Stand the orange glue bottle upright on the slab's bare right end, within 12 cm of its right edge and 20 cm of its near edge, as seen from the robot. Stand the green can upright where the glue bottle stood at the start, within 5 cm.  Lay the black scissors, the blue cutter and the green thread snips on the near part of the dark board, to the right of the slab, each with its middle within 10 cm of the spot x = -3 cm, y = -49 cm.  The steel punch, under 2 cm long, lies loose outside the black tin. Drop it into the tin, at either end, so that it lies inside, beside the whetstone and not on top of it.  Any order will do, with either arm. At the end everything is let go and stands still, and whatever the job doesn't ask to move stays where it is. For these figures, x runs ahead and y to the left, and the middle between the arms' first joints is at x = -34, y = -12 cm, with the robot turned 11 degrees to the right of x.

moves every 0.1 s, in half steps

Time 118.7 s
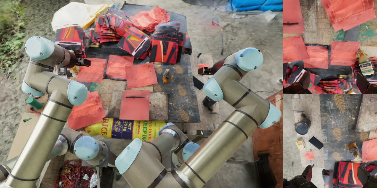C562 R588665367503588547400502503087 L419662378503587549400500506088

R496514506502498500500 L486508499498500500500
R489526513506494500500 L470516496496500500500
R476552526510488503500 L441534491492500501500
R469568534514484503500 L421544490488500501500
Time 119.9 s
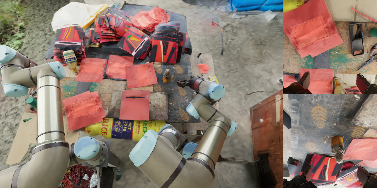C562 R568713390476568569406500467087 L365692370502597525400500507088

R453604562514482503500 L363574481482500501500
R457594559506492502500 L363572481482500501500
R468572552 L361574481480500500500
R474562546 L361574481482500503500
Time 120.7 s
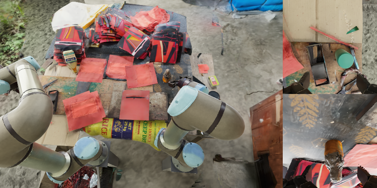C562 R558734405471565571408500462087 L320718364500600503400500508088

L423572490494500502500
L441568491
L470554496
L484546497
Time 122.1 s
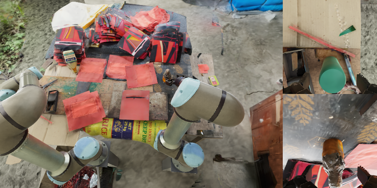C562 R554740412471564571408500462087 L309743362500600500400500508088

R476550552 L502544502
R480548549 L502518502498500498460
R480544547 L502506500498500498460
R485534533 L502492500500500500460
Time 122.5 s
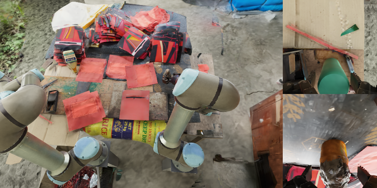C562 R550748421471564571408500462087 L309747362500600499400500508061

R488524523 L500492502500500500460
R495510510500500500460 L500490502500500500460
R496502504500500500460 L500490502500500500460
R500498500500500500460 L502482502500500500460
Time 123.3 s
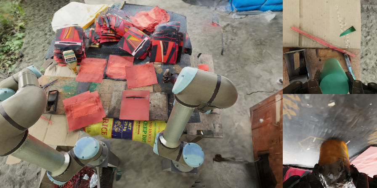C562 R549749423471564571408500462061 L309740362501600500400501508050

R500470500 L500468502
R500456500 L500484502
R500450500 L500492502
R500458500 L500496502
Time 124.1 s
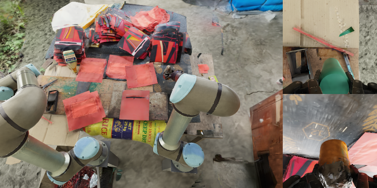C562 R549738423471564571408500462061 L309736362500600500400500508050

hold
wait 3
R493502481500494500490 L517498507500502500490
R489500465500488500490 L533498513
R478498428500476500490 L570496524500506500490
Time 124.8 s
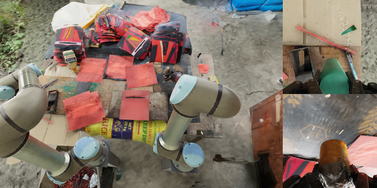C562 R548739419467565569410500457061 L313735364500600500400500509050

R471494407500468500490 L590496529500506500490
R460494372500458500490 L611492537500508500490
R455492358502452500490 L615492539500508500490
R450492346502448500490 L619492542500510500490
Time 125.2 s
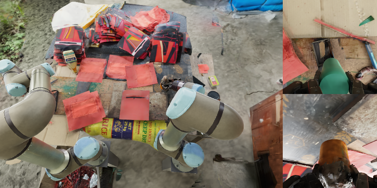C562 R540738396450565558424499435061 L332734370500600500401500513050

R450492348502448500490 L619494542500510500490
R455492360502452498490 L619494540498508500490
R460494372502458498490 L621492540498508500490
R470504401502466500490 L619492538498508500490
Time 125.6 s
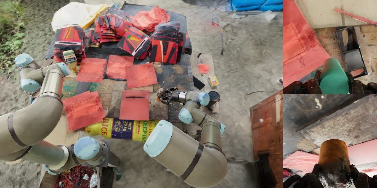C562 R533737374437565543444500417061 L351732377500600500402500518050

R475512418500472500490 L619492540500510500490
R484526447500486500490 L619494540500508500490
R489532461 L619494540500508500490
R496538480 L619494538500508500490
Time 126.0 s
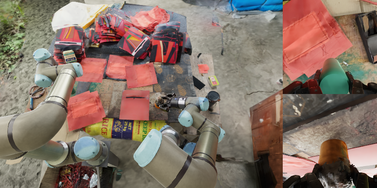C562 R529741362432564535454500411061 L375730385500600500403500524050

R499536490 L619494538500510500490
R500524498 L619494538500510500490
R500512500 L619494540498508500490
R500500500500500500527 L619494538498508500490
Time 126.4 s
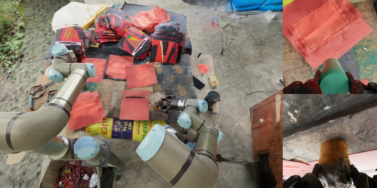C562 R529745361432564535454500411061 L397729392500600500404500529050

R500500500500500500527 L619492540500508500490
R498500500500500500527 L622494536500510500490
R500500500500500500520 L622494536500508500490
R511488493500500500507 L622496536500508502490
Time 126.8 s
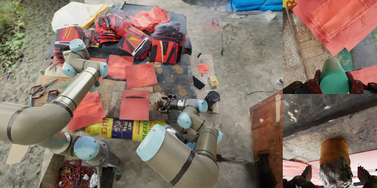C562 R529745361432564535454500411087 L418727399500600500406500534050

R523478486 L620498536500508502490
R548454478 L620498534500510502490
R563442469 L622498532498510500490
R581412466 L622498530498508500490
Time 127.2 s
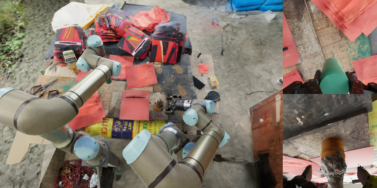C562 R537737356432564535454499411087 L440726405500600500408500540050

R587396467 L622500530498508500490
R580372484502516498500 L622500528500508500490
R566364497500534500500 L624502526500510500490
R547356520500548500500 L624502524500510500490
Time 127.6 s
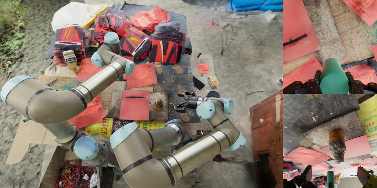C562 R551714354437564544443500418087 L463725410500600500410500544050

R538352531500550500500 L624502524500508500490
R527352538500550498500 L622502524500508500490
R527350536500552498500 L625504522500508500490
R527352536500552500500 L625504520498510502490
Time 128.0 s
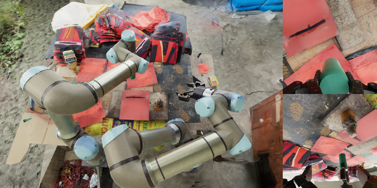C562 R556687360454565561420500440087 L485725415500600500413500549050

R529352536502552500500 L625504518498508502490
R529352538500552500500 L625506516500508502490
R525350536500552500500 L625508516500508500490
R525350536500550500500 L625508514500510500490
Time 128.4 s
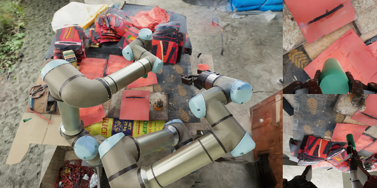C562 R561660367477565573405500469087 L508725418500600500416500553050

R527352534500550500500 L623508514498510500490
R527352536500550500500 L626510510500508500490
R527352536500552500500 L626510510500508502490
R527356536502550500500 L626516508500508502490
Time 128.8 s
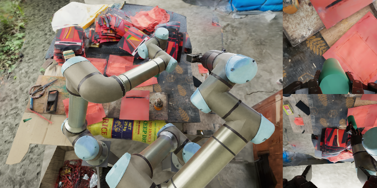C562 R566637372498565576400501497087 L528726420500600500418500557050

R527358534502550500500 L622522510500510502490
R524374530500544500500 L604544506500506500490
R520386528500538500500 L588558505
R516412523500530500500 L548570502
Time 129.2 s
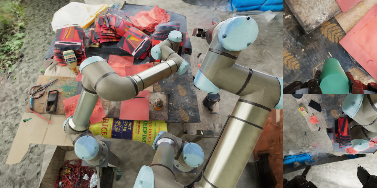C562 R571611378521564573404501527087 L548733421500600500420500561050

R515426519500526500500 L524566502
R509450511500518502500 L502554500
R505464508500512500500 L500544500
R502484504 L498526498
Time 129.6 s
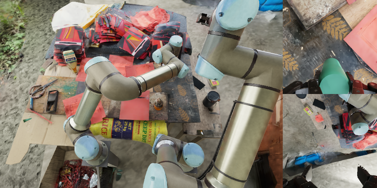C562 R572602380529565571407500538087 L550741422500600500421500561050

R500494502 L498516498
L500508498498500502525
L500506500498500500525
L500506500500500500525
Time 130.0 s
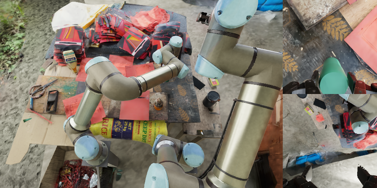C562 R572602381530564570408501538087 L550742421500600500421500561058

L498506500500502500517
L498502500500500502505
hold
hold
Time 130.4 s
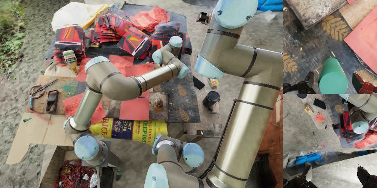C562 R572602381530564570408501538087 L550742422500600500420500561075

hold
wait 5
L500484500
L500468500
L494434500
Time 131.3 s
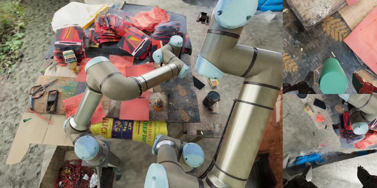C562 R572602381530564570408501538087 L550740421499600499421500561075

L490408499
L448404496502502498466
L410416495502502498466
L364448489500502498469
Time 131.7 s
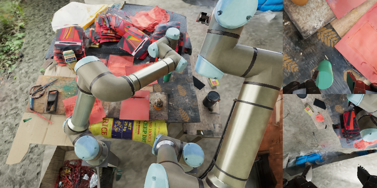C562 R572602381530564570408501538087 L542727420500600500421500562056

L352468488500502500485
L343492485500504500500
L343498485
L343506485500504498500
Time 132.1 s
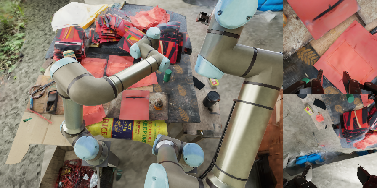C562 R572602381530564570408501538087 L512724417499600499423500563041

L343508485500504498500
L343508485500506498500
L341508485
L343508485502504500500
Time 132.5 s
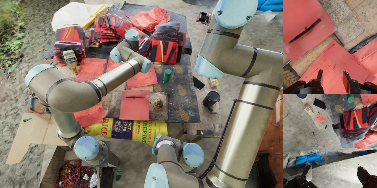C562 R572602381530564570408501538087 L483726414500600499425500566041

L343510483502504500500
L343510485
L341510485500504500500
L343510485500504500500
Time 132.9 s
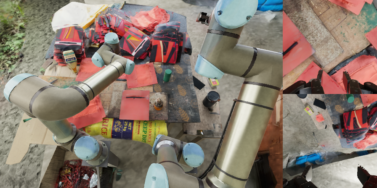C562 R572602381530564570408501538087 L458728412500600500426500567041

L343510483500506500500
L341510483
L341510483502504500500
L341510485502504500500
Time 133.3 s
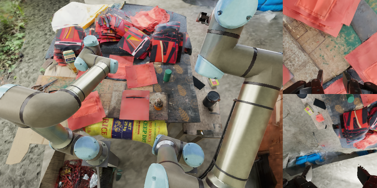C562 R572602381530564570408501538087 L427731409500600500428500570041

L343510485500506500500
L343510485
L343512483500504500500
L343512483502504498500
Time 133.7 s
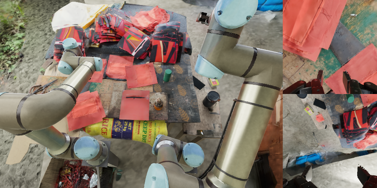C562 R572602381530564570408501538087 L398733406500600499431500572041

L341510485502506500500
L341512485
L343510485500504500500
L343512483500504500500
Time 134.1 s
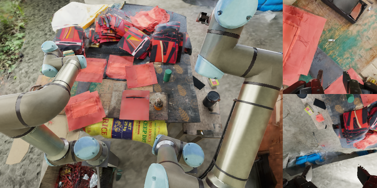C562 R572602381530564570408501538087 L373736403500600500432500574041

L343512483
L343512483500504500500
L341512485500504500500
L341512485500506500500
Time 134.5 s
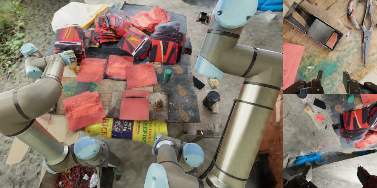C562 R572602381530564570408501538087 L341738400500600500435500576041

L343512483
L341514483500504500500
L343516481500504500500
L357526484
